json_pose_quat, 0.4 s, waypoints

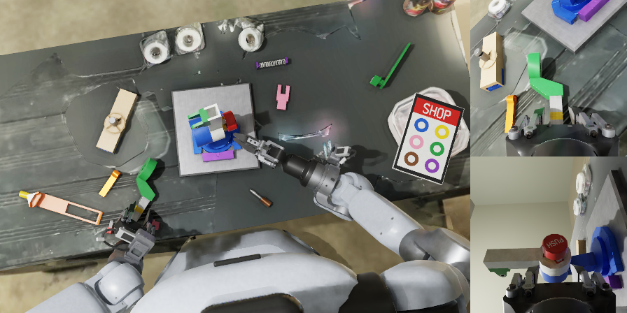R 380 -54 121, 60 80 -1, -2 1 -100, 52. L 269 204 29, 58 -13 -80, -62 -70 -34, 39. Camera 118 1 1500, 16 -3 -99, -18 -98 0
{"right": {"position": [0.380, -0.054, 0.121], "rotation": [0.672, -0.670, 0.232, -0.214], "gripper": 0.052}, "left": {"position": [0.269, 0.204, 0.029], "rotation": [0.062, -0.869, 0.381, -0.309], "gripper": 0.039}}

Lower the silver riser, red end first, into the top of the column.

{"right": {"rotation": [0.672, -0.669, 0.232, -0.214]}, "left": {"position": [0.276, 0.203, 0.020], "rotation": [0.063, -0.868, 0.382, -0.309], "gripper": 0.033}}
